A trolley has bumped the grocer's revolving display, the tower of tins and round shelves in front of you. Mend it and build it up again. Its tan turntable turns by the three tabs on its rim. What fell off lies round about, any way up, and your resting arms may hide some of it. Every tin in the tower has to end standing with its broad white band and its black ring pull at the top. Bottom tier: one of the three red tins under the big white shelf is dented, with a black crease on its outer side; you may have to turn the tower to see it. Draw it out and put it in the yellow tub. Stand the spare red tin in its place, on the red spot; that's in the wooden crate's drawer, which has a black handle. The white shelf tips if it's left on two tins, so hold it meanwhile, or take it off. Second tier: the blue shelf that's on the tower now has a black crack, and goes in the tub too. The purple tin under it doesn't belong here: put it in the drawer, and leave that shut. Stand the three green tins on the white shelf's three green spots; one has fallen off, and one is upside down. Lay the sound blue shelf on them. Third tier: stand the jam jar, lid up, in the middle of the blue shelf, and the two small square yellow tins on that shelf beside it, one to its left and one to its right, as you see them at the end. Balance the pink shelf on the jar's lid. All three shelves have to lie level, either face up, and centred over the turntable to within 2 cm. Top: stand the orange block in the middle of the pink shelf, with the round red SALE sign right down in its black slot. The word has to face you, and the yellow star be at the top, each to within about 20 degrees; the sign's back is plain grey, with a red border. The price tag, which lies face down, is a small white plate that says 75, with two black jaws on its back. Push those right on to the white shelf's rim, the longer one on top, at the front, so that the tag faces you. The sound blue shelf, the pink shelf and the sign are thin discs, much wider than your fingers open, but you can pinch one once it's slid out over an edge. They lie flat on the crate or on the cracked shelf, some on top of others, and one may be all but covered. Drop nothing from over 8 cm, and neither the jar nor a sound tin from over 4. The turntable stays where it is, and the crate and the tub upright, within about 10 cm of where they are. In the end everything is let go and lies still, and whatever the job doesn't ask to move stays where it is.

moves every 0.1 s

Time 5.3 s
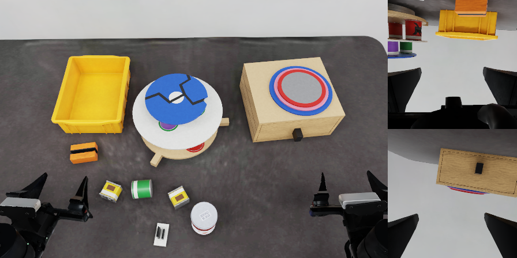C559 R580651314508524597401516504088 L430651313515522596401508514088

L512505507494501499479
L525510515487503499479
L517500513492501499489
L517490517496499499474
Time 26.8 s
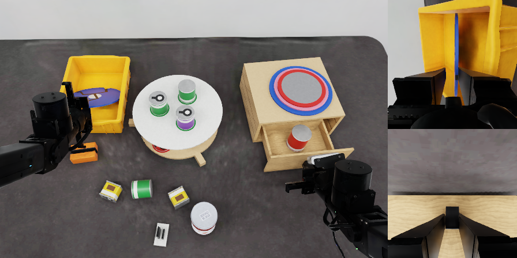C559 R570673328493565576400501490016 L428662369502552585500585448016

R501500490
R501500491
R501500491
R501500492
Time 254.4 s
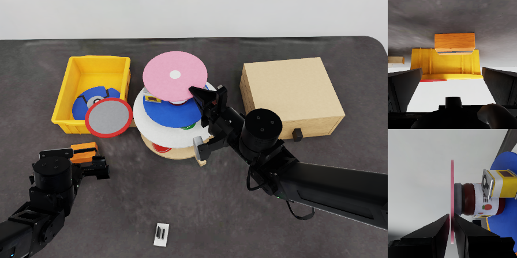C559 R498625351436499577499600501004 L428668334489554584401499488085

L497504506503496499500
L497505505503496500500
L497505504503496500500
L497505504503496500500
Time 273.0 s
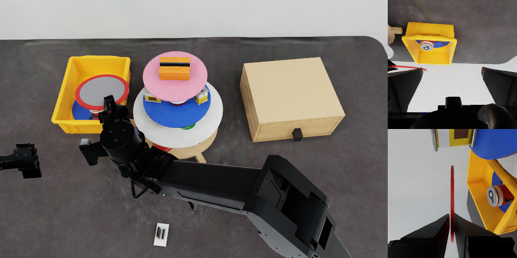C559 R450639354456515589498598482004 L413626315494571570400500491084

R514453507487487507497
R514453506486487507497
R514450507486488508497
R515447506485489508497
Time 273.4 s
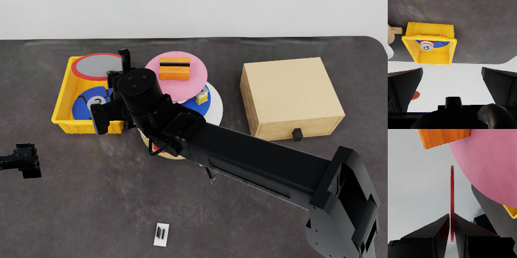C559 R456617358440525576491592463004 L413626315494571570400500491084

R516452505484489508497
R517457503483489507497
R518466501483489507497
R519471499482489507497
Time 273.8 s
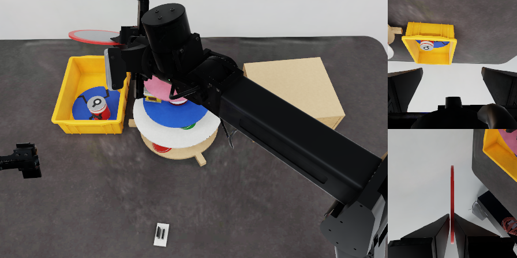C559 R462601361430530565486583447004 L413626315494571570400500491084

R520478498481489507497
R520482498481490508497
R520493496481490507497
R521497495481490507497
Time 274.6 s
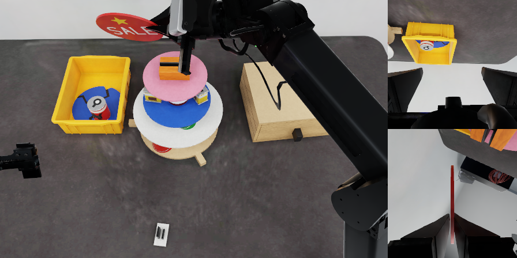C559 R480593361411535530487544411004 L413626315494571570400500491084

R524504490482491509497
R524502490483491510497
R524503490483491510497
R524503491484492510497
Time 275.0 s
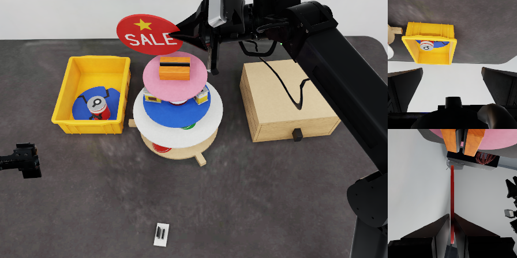C559 R489595359406530516491524403004 L413626315494571570400500491084

R515500493490494506497
R512499494491495506497
R512500494491494506497
R514502495490494506497
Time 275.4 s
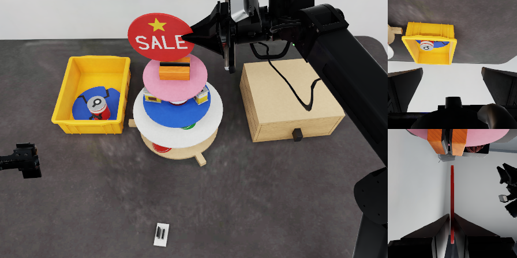C559 R495596358403522507495508400004 L413626315494571570400500491084

R511502497493496504497
R505504499495497502497
R503504502497497502497
R503503504497498502497
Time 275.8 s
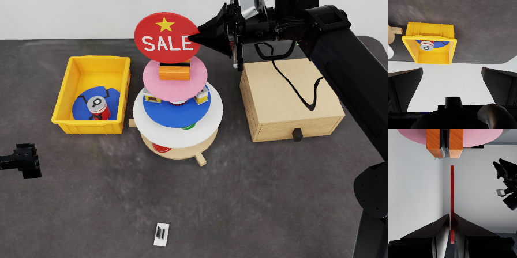C559 R497597359402520503497502400004 L413626315494571570400500491084

R504501505498498502497
R503499504
R503500503499498501497
R502500500
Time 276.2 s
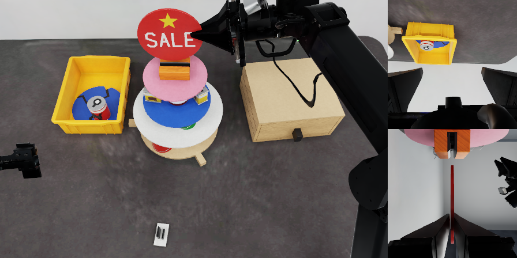C559 R498598362402519502498500400004 L413626315494571570400500491084

R501500498
R501499497
R501499497
R501500498
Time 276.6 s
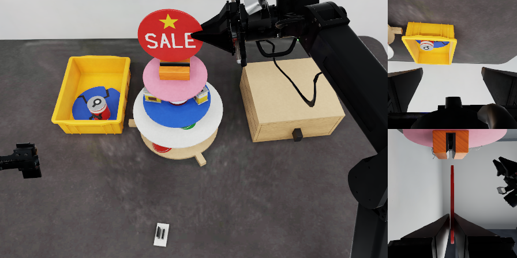C559 R499598361402518501499499400004 L413626315494571570400500491084

hold
hold
hold
R501501500500500501497
R501503500499501501497
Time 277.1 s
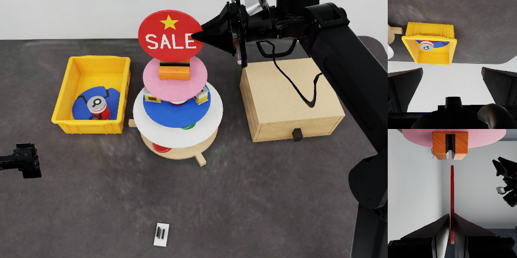C559 R499598361402518501499499400004 L413626315494571570400500491084

R502503501499502502497
R502502501
R501503501
R500505500
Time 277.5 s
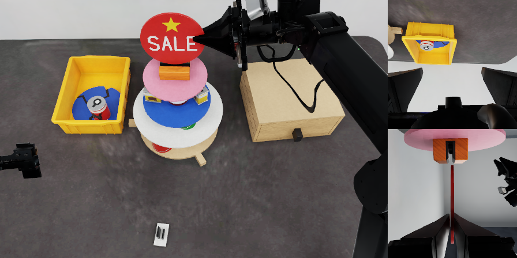C559 R499600361401517502498498400004 L413626315494571570400500491084

R500506500
R500506500
R500506500
R499508500
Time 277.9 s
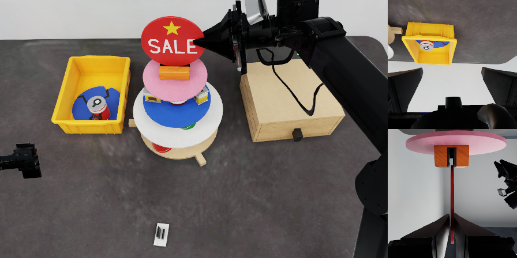C559 R499602361401516502498500400004 L413626315494571570400500491084

R499510500
R499510500
R499508500
R499507500
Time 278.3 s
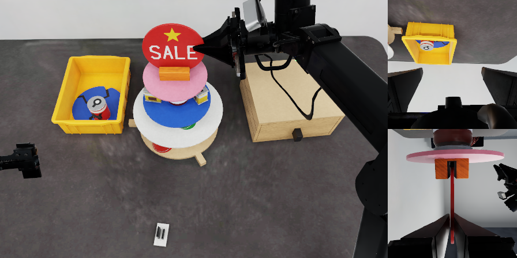C559 R499606361401516502498499400004 L413626315494571570400500491084

R499503500
R500502500
R500502500
R500502500
R500502500
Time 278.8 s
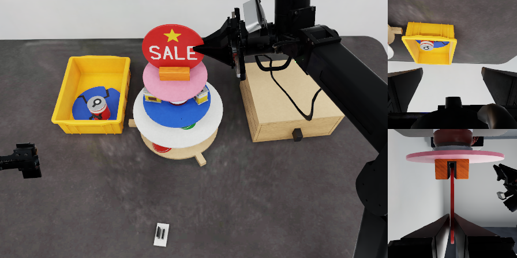C559 R499606361401516502498499400004 L413626315494571570400500491084

R500502500
R500502501
R499502501
R499502501
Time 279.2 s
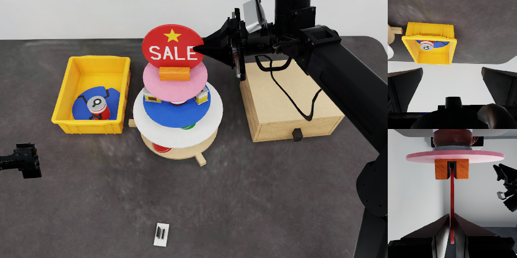C559 R499606361401516502498499400004 L413626315494571570400500491084

R500502501
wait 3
R500502500500501500523
R500501500500501500523
R499499500500500500516
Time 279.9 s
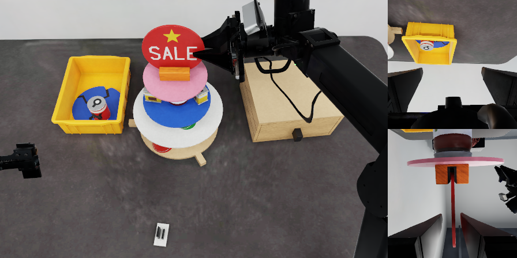C559 R499608361401517503497498400025 L413626315494571570400500491084

R499496500
R500496500
hold
hold
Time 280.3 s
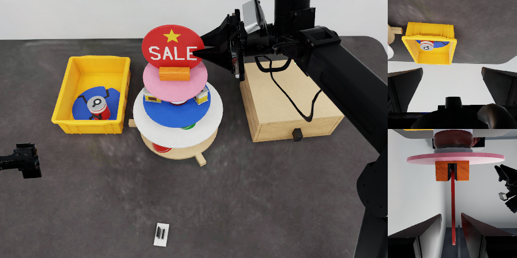C559 R499607361401517503497499400026 L413626315494571570400500491084

hold
hold
hold
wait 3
R513499499
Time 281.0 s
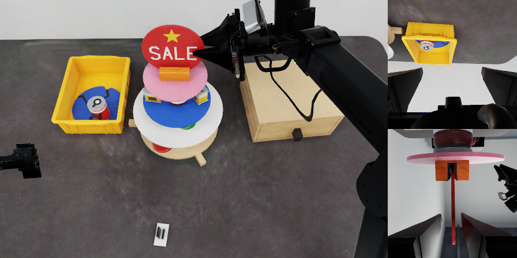C559 R499606361401516502497499400026 L413626315494571570400500491084

R525497499
R528499493498501499500
R521500485496501498500
R510508473493501497505
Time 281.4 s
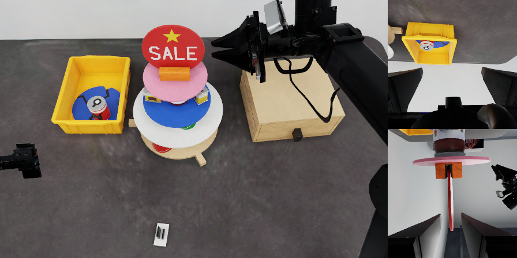C559 R509607358402518503496495400027 L413626315494571570400500491084

R505517467489501495505
R503515473490502495500
R499516473489503494500
R496520470486504492500
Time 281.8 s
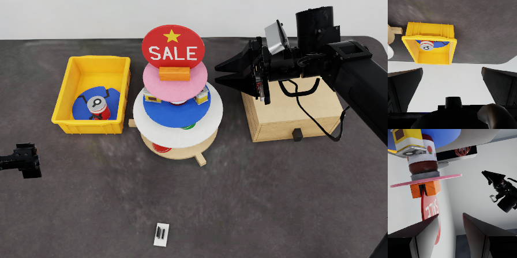C559 R510612349403523502494483402030 L413626315494571570400500491084

R497515477489503494500
R496514481488504493505
R495517480485505491505
R493519477482506489500
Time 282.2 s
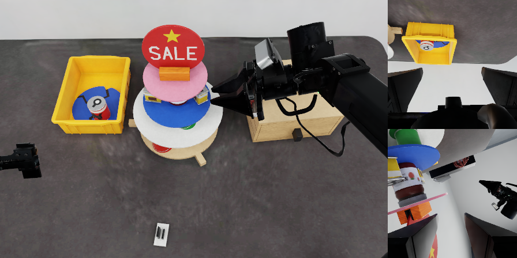C559 R508618339406534501487466407035 L413626315494571570400500491084

R493519478482506488500
R494518481482507487500
R494518481483507487500
R494518482484508487500
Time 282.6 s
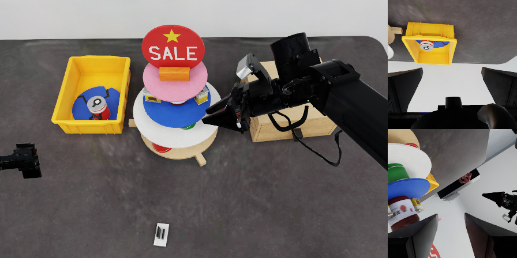C559 R504625331412548498474450417035 L413626315494571570400500491084

R494517483484508486500
R493517484485509486500
R493516485486509486500
R493515486487510485500
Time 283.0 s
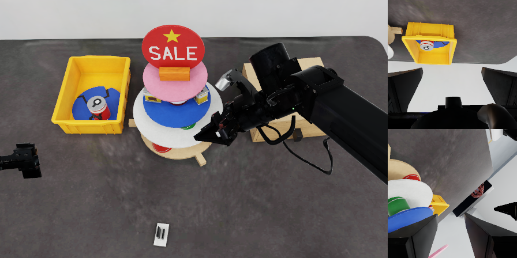C559 R502630326421561496459442429035 L413626315494571570400500491084

R493515486488511485500
R493517486489512484500
R493517486489512484500
R492517486491512484505
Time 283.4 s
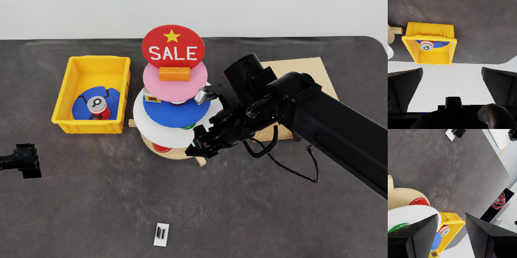C559 R498637319435576494438443446036 L413626315494571570400500491084

R493517486492513483505
R493517486494514483500
R493518486495515483500
R493518486497515483500
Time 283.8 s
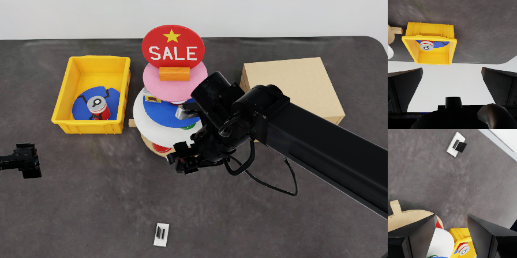C559 R494644312452588496420454460039 L413626315494571570400500491084

R493518486498516483500
R493518485500516483500
R493518485502517483500
R493519485505517484500
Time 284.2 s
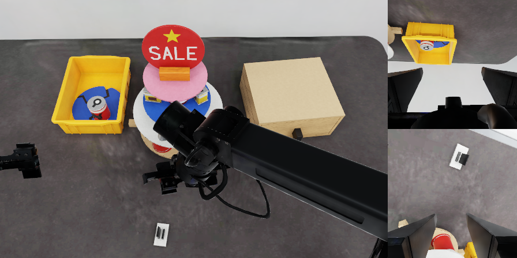C559 R489651305471596502407472475039 L413626315494571570400500491084

R493519486507517485500
R492519486509517486500
R492518486511517487500
R492518486513517488500
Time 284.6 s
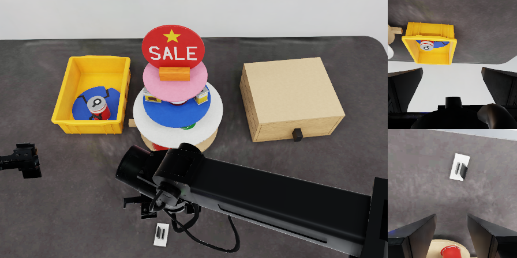C559 R485659297489598515401491490039 L413626315494571570400500491084

R493517487515517489500
R498510494511512493500
R499508496512510496500
R498508497513510497500
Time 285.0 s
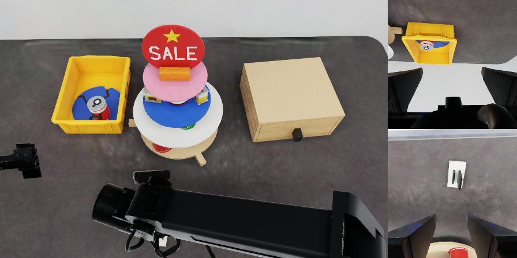C559 R482664293500596529400499503039 L413626315494571570400500491084

R496510493513508496500
R499506496509506497500
R500503500509505498500
R499502501510505499500
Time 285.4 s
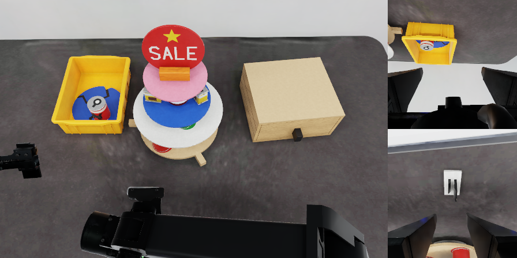C559 R480667290503593536400500509039 L413626315494571570400500491084

R499503499509504499500
R499502499508504499500
R500502500508504499500
R500503500509503499500
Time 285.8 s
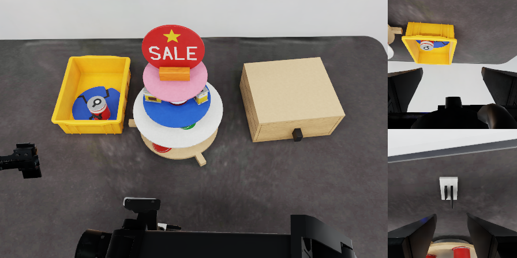C559 R478669288505590542401500512039 L413626315494571570400500491084

R500502500509503499500
R501501502507502499500
R503499503504502499500
R503497505504501499500
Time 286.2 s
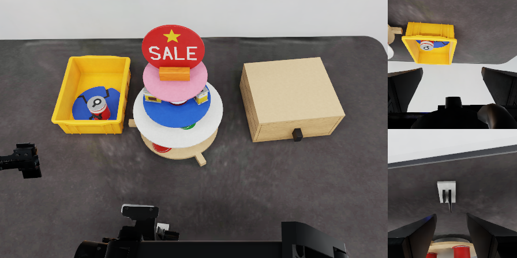C559 R478670287506588546401499514039 L413626315494571570400500491084

R503497505504501499500
R503497504503501499500
R503497504503501499500
R503498503
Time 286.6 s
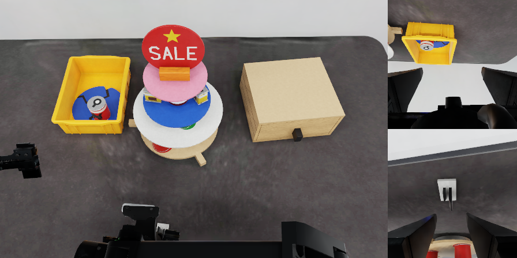C559 R478670287507587548401499514039 L413626315494571570400500491084

R502499502
hold
hold
hold
R501506502
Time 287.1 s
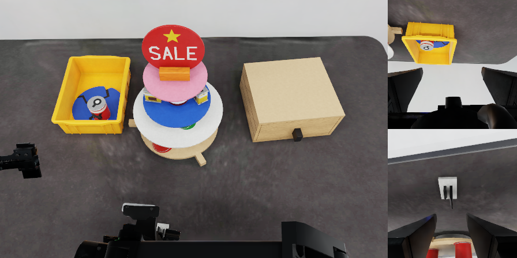C559 R478669288507587549401500515039 L413626315494571570400500491084

R501511503500499500500
R501513504
R500509502
R499507502500498500500
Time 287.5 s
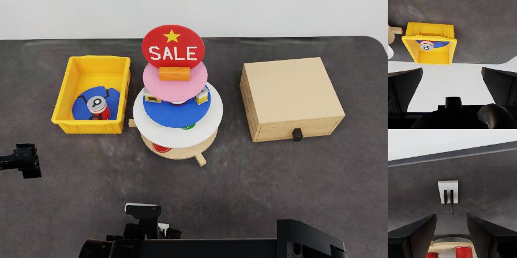C559 R479672289507587549401499515039 L413626315494571570400500491084

R499508502
R500509502
R500510502
R500510502500498499500
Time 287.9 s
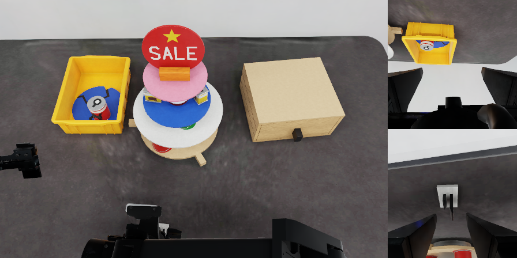C559 R479675289506587549401500513039 L413626315494571570400500491084

R501507502
R500504501500499500461
R500502501500500500461
R500501501500500500476
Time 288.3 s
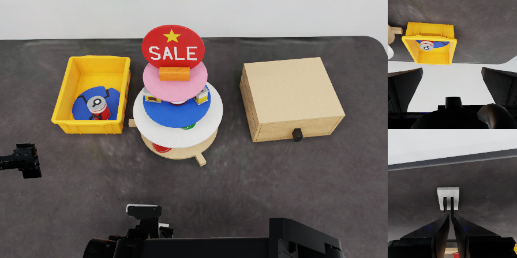C559 R479676290506587549401500512004 L413626315494571570400500491084

hold
hold
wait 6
R502491499
R503480498
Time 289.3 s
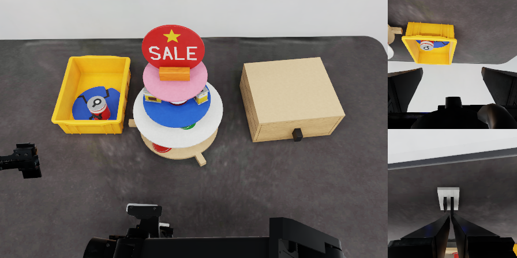C559 R479676290506587549401500512004 L413626315494571570400500491084

R515478493
R524480488
R533489485
R534494484
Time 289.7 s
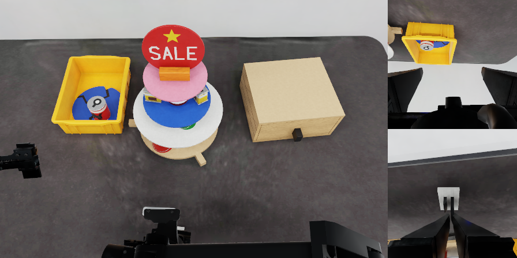C559 R490671286508587549401502512004 L413626315494571570400500491084

R532495485
R518495491
R519494492499501502498
R527493490497501501498
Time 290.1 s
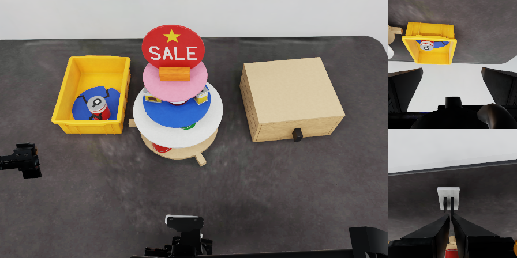C559 R500670282507587549401501512004 L413626315494571570400500491084

R531492488495501501498
R530487491490502501498
R531482495486503500498
R525485498488502500498
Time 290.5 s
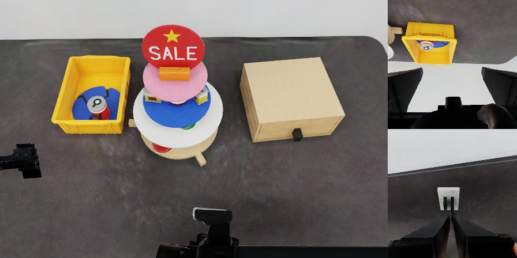C559 R511665281508592539401502516004 L413626315494571570400500491084

R522483499485501501498
R522478502482501503498
R520471507480501507498
R515469508480500509498
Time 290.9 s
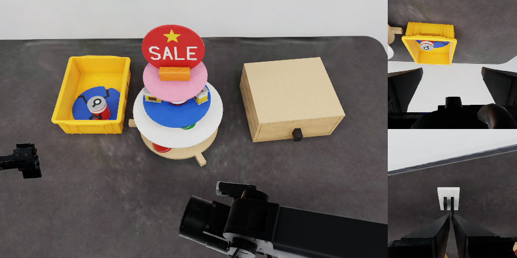C559 R520657284505598518402501520004 L413626315494571570400500491084

R512468508482499512498
R511468508484498515498
R508469509486498518498 L516500499504505499500
R505469510489498519498 L531500499507510497500
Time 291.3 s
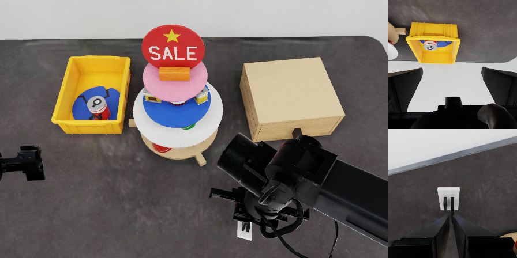C559 R524648289490599500403490523004 L415627315495570571400500493084

R501479504493497513498 L523499500505508497500
R498482504496497514498 L523499501505508496500
R498481507497498516498 L532499500507511496500
R498480509498499516498 L532499500507511496500
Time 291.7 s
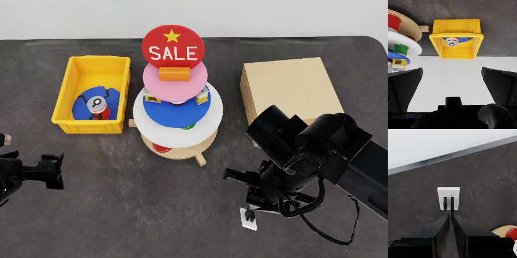C559 R526642293472596492406475525004 L428627314510564576401505509084

R495481508499498517498 L532498500507510495500
R493481509500498518498 L536498500507512494500
R492482510502498517498 L530498500506510495500
R490482511502498517498 L530497501506510494500
